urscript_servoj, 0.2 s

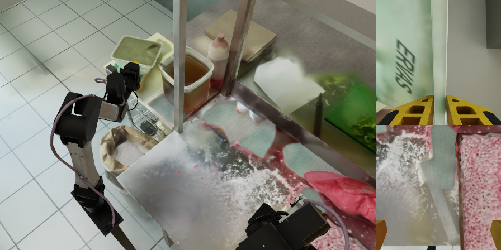R joints -13 76 98 -83 -6 -11, 277 -274 317, 51 0 -86, 0 -100 0, 94. L joints 33 107 48 57 2 -90, 435 504 185, 86 51 -4, 3 2 100, 9. Camera -11 -244 1056, 38 39 -84, 72 -70 0
servoj([-0.2211, 1.3249, 1.7164, -1.4417, -0.1025, -0.1911]) # right
rq_move(0) # right
servoj([0.5744, 1.8697, 0.8357, 0.9923, 0.0396, -1.5756]) # left
rq_move(229) # left

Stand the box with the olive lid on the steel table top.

servoj([0.5881, 1.7612, 0.6978, 1.0100, 0.0496, -1.5818]) # left
rq_move(255) # left
